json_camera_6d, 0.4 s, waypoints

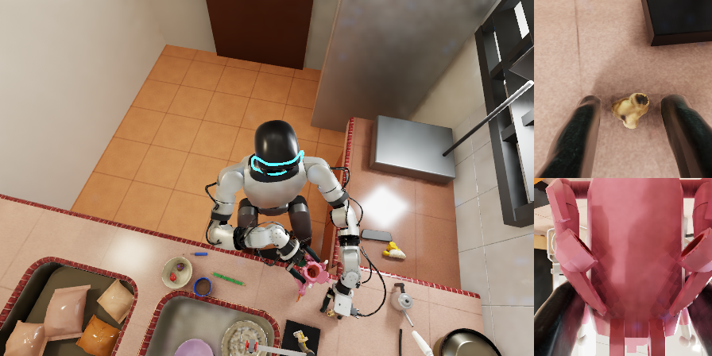R 135 291 835, 68 70 23, 63 -71 30, 62. L 222 459 899, -28 90 33, -93 -34 14, 41. Camera 1127, 0 -43 -90
{"right": {"position": [0.135, 0.291, 0.835], "rotation": [-0.371, 0.061, 0.926, 0.634, -0.713, 0.301], "gripper": 0.062}, "left": {"position": [0.222, 0.459, 0.899], "rotation": [-0.239, 0.264, -0.935, -0.930, -0.338, 0.143], "gripper": 0.041}}

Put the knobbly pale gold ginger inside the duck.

{"right": {"position": [0.135, 0.292, 0.835], "rotation": [-0.371, 0.061, 0.926, 0.634, -0.713, 0.301], "gripper": 0.020}, "left": {"position": [0.223, 0.462, 0.903], "rotation": [-0.239, 0.266, -0.934, -0.931, -0.335, 0.143], "gripper": 0.035}}
